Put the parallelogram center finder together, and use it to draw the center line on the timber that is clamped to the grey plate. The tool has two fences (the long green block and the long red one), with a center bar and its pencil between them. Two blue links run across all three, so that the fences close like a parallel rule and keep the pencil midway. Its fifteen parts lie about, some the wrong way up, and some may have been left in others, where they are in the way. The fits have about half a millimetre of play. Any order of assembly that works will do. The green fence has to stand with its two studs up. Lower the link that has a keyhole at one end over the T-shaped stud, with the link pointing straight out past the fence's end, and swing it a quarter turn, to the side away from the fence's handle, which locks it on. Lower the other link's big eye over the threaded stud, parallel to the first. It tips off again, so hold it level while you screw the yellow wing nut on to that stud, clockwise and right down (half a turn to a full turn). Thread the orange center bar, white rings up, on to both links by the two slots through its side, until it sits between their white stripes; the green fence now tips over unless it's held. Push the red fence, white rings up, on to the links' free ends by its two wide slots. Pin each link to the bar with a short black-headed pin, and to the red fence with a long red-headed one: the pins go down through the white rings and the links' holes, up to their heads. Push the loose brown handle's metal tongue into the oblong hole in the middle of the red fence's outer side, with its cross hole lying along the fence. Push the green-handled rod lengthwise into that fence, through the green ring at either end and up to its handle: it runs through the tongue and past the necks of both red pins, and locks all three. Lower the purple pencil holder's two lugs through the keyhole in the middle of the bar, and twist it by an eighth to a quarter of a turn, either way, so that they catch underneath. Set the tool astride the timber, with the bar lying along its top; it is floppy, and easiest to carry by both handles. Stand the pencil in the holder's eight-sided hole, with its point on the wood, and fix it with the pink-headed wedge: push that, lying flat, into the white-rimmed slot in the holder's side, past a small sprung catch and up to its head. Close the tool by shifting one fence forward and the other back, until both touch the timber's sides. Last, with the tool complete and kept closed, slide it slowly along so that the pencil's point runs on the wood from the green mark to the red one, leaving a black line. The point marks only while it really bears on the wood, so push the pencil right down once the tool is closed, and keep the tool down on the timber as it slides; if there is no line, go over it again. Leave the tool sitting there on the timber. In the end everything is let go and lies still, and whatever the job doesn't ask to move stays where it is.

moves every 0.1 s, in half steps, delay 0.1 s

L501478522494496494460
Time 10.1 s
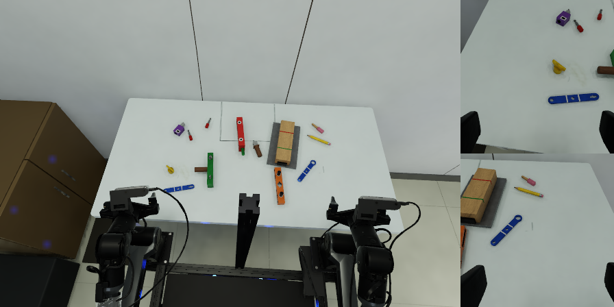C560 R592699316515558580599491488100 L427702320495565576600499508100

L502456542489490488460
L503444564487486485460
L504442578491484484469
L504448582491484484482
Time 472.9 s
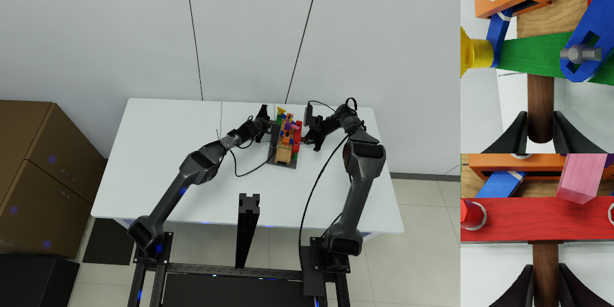C560 R582747401465593511522497597020 L540746427536567565484573434020

L494504502
R498500496 L494504502
R498500496 L494504500
R500500496 L494504500
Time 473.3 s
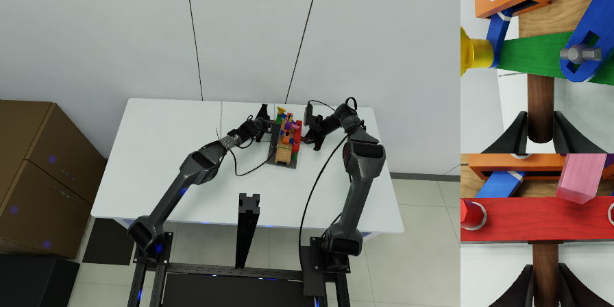C560 R582747401465593511523497597020 L541746428536567565484573434020

R498500496 L494504500
R498500496 L494504500
L494504500
L494504500
L494504500
L496502500
L496504500
L496504500
L496502500
L496502500
L496504500
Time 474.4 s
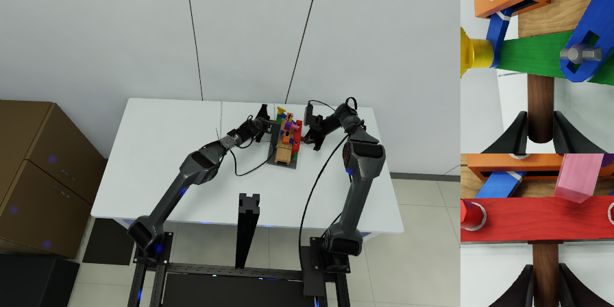C560 R582747401465593511523498597020 L540746427536567565484573434020

L496502502
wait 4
R496496498502498500490 L504484500502500498490
R494492498 L512466499506500494490
R488492493502494502490 L516462491506498492490
R481490485500490502490 L519456485507496488490
R475492481498484504490 L527452483507496484490
R469492479496478504490 L537446482507496482490
R471492479496480504490 L539446488507498482490
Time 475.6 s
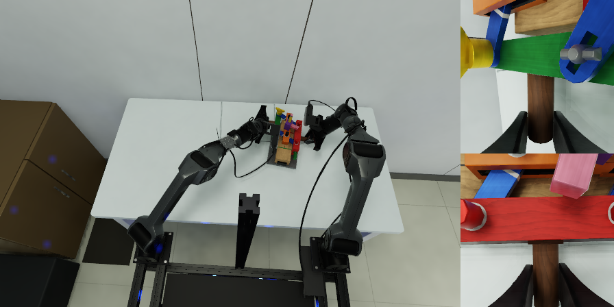C560 R582747402465593511523497597020 L539746426534567566486573433020

R471492479496480504490 L536446492507498484490
R473494479496484504490 L532454492505502486490
R477496479496488504490 L530462495503502486490
R477498477496488502490 L528466495503504488490
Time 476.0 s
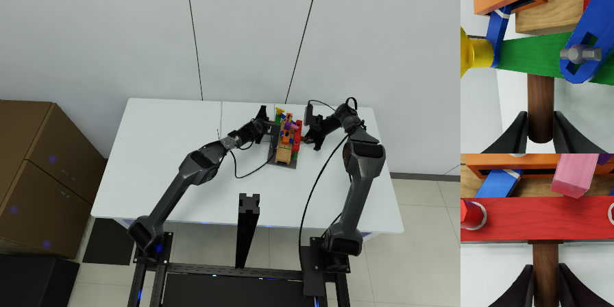C560 R582747402465593511522497597020 L539746426533566567486574434020

R479498477496490502490 L526472497504504490490
R481500477496492502490 L526476497504506492490
R481502477496494502490 L526480497504506494490
R483502477496494502490 L526484495504506494490
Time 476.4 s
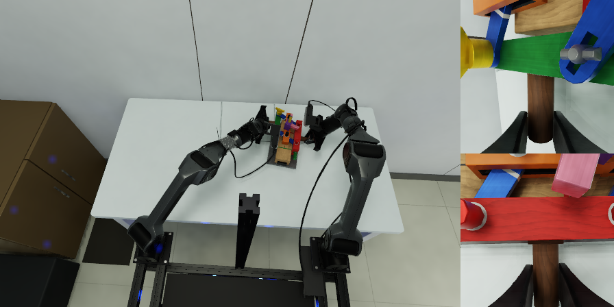C560 R582747401465593512523496597020 L539746426534567566486573433020

R483502479494494502490 L524484495504506494490
R481502479494492502490 L524484493504504494490
R481502479494492502490 L524482493504504494490
R481502479494492502490 L526482493504504494490
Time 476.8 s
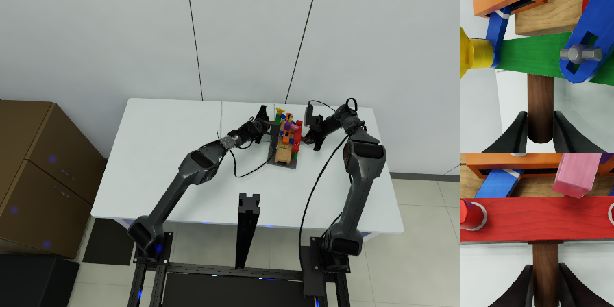C560 R582747401465593512524496597020 L539746426535567566485573433020

R481500479494492502490 L524484493504504494490
R483500481494494502490 L524482493504504494490
R483502481494494502490 L522484495502502494490
R483502481494494502490 L518484497502502494490
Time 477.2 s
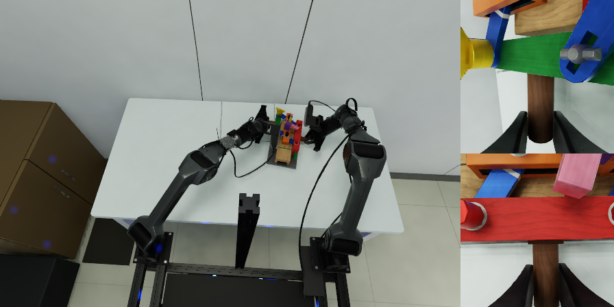C560 R582747401465593512524496597020 L539746426535567566485573434020

R483502483494494502490 L516486497502502494490
R485502485496494502490 L514486495
R485500485496494502490 L514486495
R487502487496494502490 L512486497
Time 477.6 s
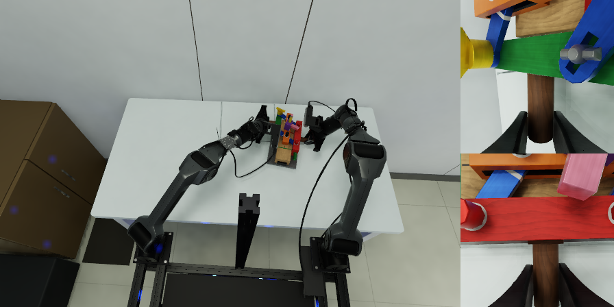C560 R581747400465593512523496597020 L540746426535567566486573433020

R487500489496494502490 L510486498
R488500491496494502490 L510488498
R488500491496494502490 L510488498
R488500491496494502490 L510488498
R488500491496494502490 L508488498
R488500491496496502490 L508490498
R488500493 L506490500
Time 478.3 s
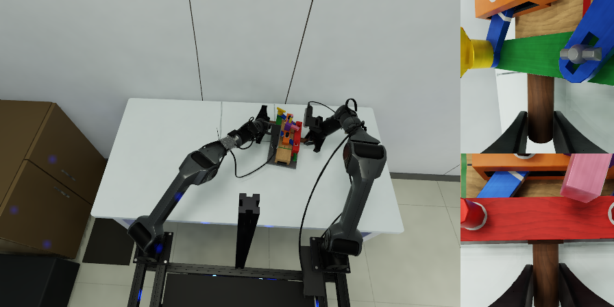C560 R581747400465593511523497597020 L540746426536567565486573433020

R490500492 L506490500
R490500492 L506490500
R490500492 L506492500
R490500492 L506492500
R488500493 L506492500
R490500492 L506492500
R490504490 L504508496498500502490
R491506488498498500490 L504526492494500504490
R489508481 L503528482494502506490
R485510471496496502490 L501530474494502504490
R484510467494496502490 L500532466494500504490
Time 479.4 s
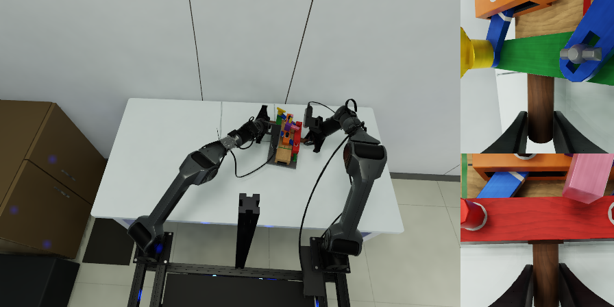C560 R581747399466593513523496597020 L540746426536567565485573433020

R484510463492494502490 L498532464494500504490
R484510463492494502490 L498530462494500504490
R482510463494494502490 L498530462494500504490
R482510463494494502490 L496530462494500504490
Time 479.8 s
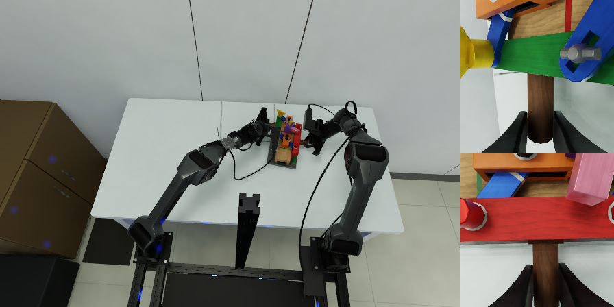C560 R580747396466593512524496597020 L540746423536566565485573434020

R484510463494494502490 L496530462494500504490
R484510465494494502490 L498530462494500504490
R484510465494494502490 L498530464494500504490
R485510471494494502490 L499530470494500504490
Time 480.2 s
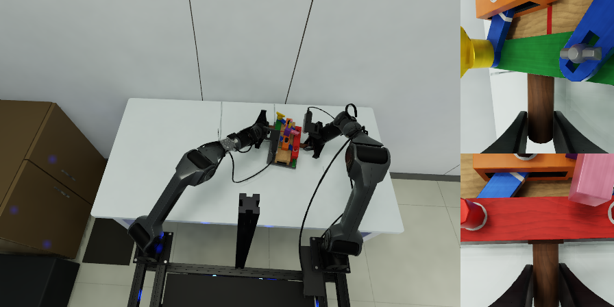C560 R580747393466593512524496597020 L539746420536566565485573434020

R485510471494494502490 L499528470494500504490
R484508469494494502490 L498528468494500504490
R484508469494494502490 L498528468494500504490
R487510475494494502490 L501528474494500504490
